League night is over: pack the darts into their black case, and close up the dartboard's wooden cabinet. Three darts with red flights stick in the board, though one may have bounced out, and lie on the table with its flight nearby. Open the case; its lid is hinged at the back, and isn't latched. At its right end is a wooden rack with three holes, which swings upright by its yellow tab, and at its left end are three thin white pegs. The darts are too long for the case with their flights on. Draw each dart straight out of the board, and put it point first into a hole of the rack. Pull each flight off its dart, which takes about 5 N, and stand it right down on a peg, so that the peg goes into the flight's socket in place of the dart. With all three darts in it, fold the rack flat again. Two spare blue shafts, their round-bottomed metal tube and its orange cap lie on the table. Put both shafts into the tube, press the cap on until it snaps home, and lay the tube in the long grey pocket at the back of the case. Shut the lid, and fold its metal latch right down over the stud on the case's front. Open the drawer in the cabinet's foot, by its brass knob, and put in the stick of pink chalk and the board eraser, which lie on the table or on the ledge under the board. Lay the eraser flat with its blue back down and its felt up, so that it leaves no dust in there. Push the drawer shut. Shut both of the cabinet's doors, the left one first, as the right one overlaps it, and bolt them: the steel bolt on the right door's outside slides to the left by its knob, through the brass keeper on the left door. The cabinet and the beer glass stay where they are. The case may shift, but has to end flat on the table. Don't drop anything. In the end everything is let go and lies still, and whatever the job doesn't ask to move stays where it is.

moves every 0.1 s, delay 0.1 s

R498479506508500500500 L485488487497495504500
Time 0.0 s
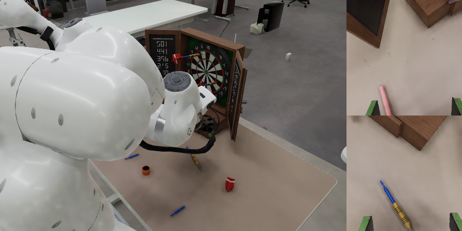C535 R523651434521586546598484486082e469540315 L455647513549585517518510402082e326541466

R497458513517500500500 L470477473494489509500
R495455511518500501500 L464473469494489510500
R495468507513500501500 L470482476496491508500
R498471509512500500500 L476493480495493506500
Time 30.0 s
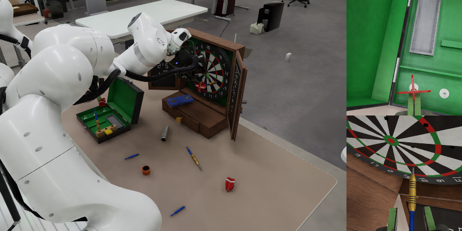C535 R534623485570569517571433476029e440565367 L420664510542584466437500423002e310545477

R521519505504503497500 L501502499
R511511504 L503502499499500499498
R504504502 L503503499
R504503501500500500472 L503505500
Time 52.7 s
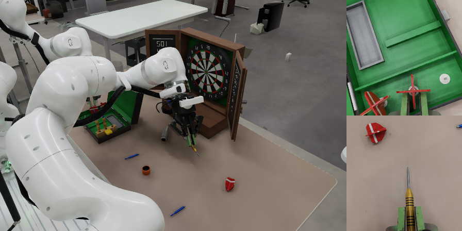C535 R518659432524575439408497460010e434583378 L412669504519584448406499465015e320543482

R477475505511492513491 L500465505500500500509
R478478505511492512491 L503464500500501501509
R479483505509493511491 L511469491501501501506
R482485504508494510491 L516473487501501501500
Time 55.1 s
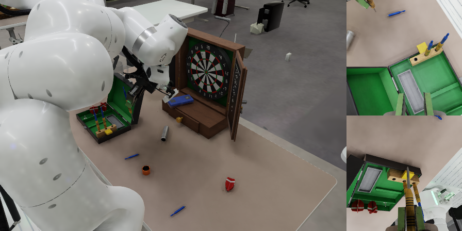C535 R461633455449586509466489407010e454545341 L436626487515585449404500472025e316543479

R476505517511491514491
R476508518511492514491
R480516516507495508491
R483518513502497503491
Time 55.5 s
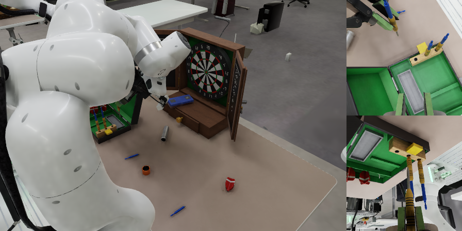C535 R451636461433573514478499403010e459546345 L436626487515585449404500471025e316543479

R486514511501498501491
R494505506
R497503503
R495504503
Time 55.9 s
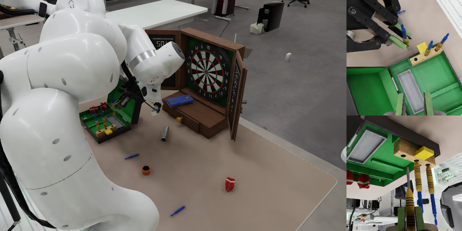C535 R446643465431571515479500402010e453550352 L436626487515585449404500471025e316543479

R494507504
R496505505
R497501504
R498501503
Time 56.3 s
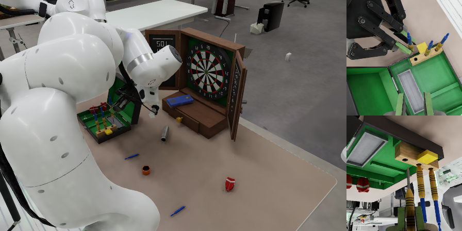C535 R444646466431571514479500402010e450552354 L436626487515585449404500471025e316543479

R497502503
R497503503
R498501502
R499498501
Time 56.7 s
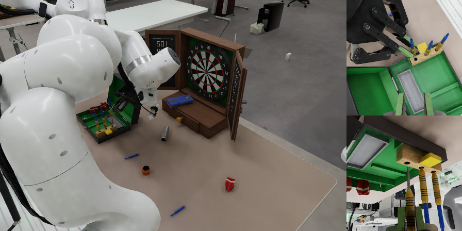C535 R442649467431571514479500402010e449553355 L436626487515585449404500471025e316543479

R500496501
R500496501
R500496500
R500496500
R500497499
R500498499
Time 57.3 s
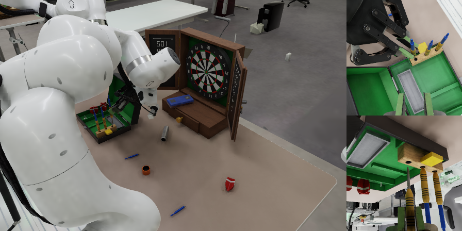C535 R442648468431571514480500402010e449553355 L436626487515585449404500471025e316543479

hold
hold
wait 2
R498503501499500499491
R496506501
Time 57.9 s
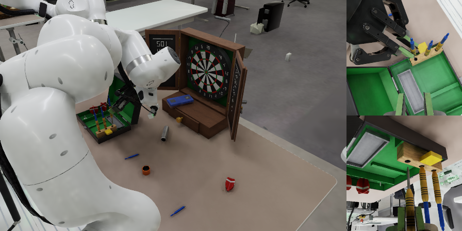C535 R442648467431571514480500402010e449553355 L436626487515585449404500471025e316543479

R497506502499500498491
R499505502
R500502501
R500504500
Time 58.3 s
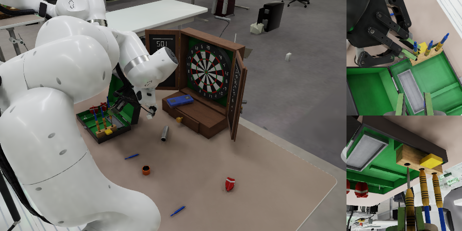C535 R441649468432572513480499402010e448554356 L436626487515585449404500471025e316543479

R500505501
R500507501
R500508502
R500506501
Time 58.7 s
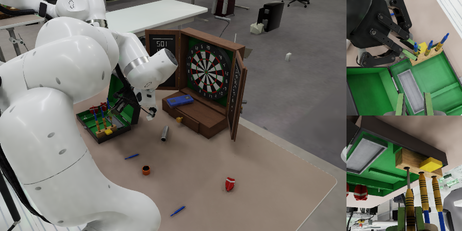C535 R441651467432573513480499402010e448554356 L436626487515585449404500471025e316543479

R500503501
hold
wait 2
R500506501
R500512501
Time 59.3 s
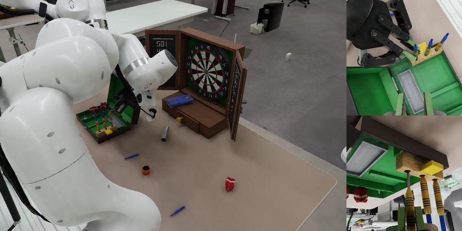C535 R441652468432572513480499402010e447555357 L436626487515585449404500471025e316543479

R500516501
R500515501
R500508501500500500514
R500503500500500500513
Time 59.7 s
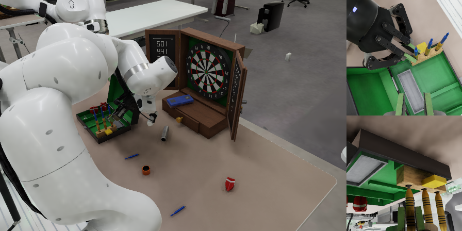C535 R441658468432573513480499402010e446557359 L436626487515585449404500471025e316543479

R500500501500500500513
hold
R511492498
R521483496
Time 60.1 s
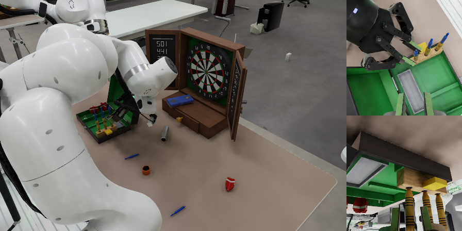C535 R442658468433573513480499402023e446556359 L436626487515585449404500471025e316543479

R523487487500505500477
R516498481499510499477
R502519475499514496480
R494525477499516495490
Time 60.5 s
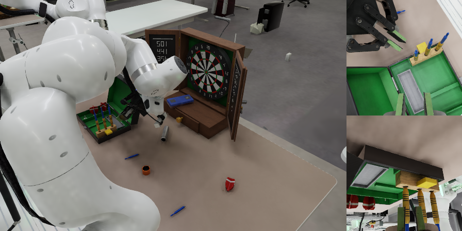C535 R450655463435573519470498405006e450552353 L436626487515585449404500471025e316543479

R494518485500512497500
R495518485500511498500
R496520484500514498500
R494520484500511497500
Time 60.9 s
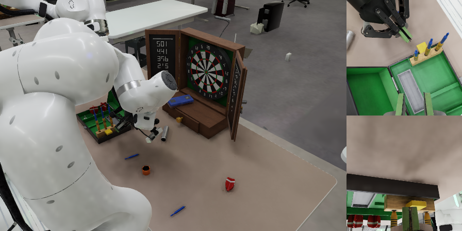C535 R448664456443576530452499412000e451547345 L436626487515585449404500471025e316543479

R492515496500506498500e485503498
R493511508500504500500e474510509
R490513510
R487508513
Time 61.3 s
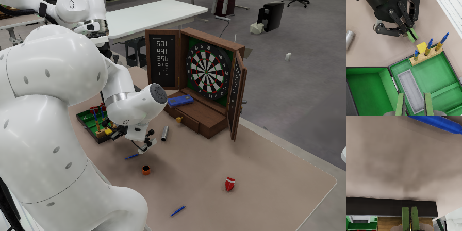C535 R444671454448578535444500417000e447548344 L436626487515585449404500471025e316543479

R493494514
R497491507
R495489506
R492490509
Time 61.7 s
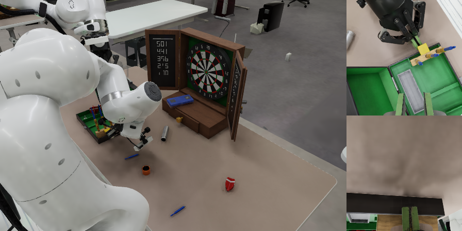C535 R441670459448578536444500417000e443550346 L436626487515585449404500471025e316543479

R492494510
R492498510
R492502510
R492503512
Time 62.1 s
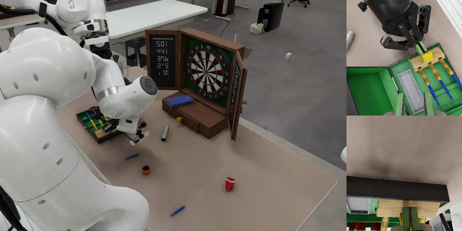C535 R438667462448578536444500417000e441551346 L436626487515585449404500471025e316543479

R493504511
R493504510
R496503505
R499501502
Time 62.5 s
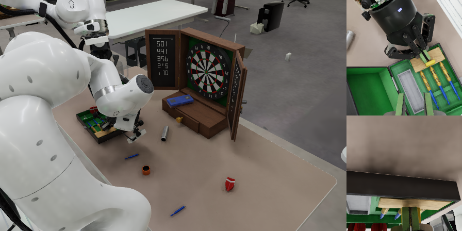C535 R435669466448578535444500417000e438554348 L436626487515585449404500471025e316543479

R505490493
R512480485
R523473477501494498500
R529475475501488496500
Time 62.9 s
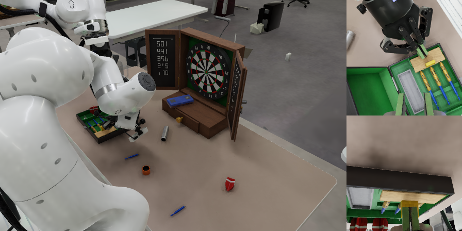C535 R438664463448578535445501417000e443551345 L436626487515585449404500471025e316543479

R532483479501486495540e527487486
R529490480501486495540e518493490
R525495483500488496540
R525495483500489496534
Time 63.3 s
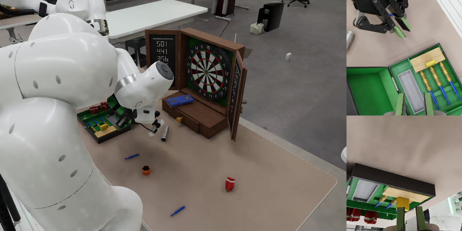C535 R451657455448581527462506408017e454545339 L436626487515585449404500471025e316543479

R529494482501487496525
R526495483501488496516
R525496483501488496507
R527496483501487495500
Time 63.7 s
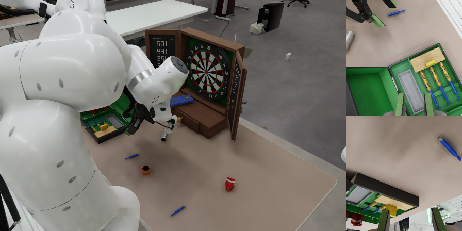C535 R463655448449584519480510403047e457544338 L436626487515585449404500471025e316543479

R527496483501489496500
R527496484501489496500
R527498483501488495500
R525498484500489496500
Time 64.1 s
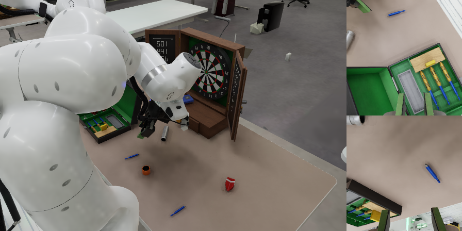C535 R474654441452587512498513401046e458543337 L436626487515585449404500471025e316543479

R515498490500494498500e506499498
R511498492500495498500
R511499493501494498500
R513499492501494498500
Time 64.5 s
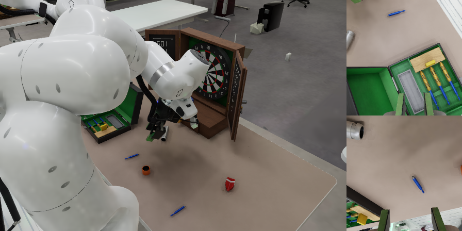C535 R481654437454589508509514401046e460543337 L436626487515585449404500471025e316543479

R511499493500495499500
R508499495500496499500
R506499496500497499500
R506499495500497499500
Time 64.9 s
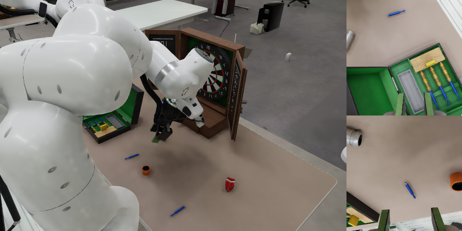C535 R485653435456589506516514402046e461543337 L436626487515585449404500471025e316543479

R506499495500497499500
R507499496500497499500
R506500496
R502500498
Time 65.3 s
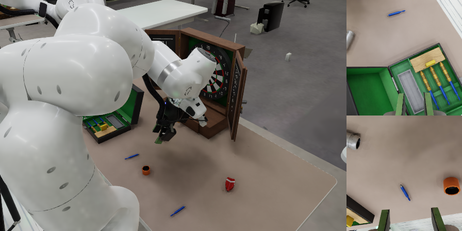C535 R488653433457590505519514403046e461543336 L436626487515585449404500471025e316543479

hold
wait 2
R513499492501494498500
R526498484501488496500
R530497483501489496500
